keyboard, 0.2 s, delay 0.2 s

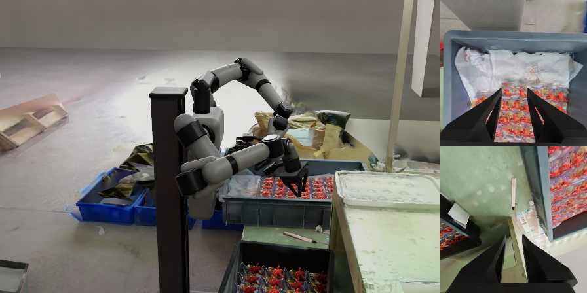R 274 760 1630, 30 95 2, 51 -18 84, 30. L 148 786 1926, -44 90 3, 6 0 100, 46. Base. Camera 963, 0 34 94, 100 0 0

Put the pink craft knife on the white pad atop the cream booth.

R> d8 f29 w2 j2
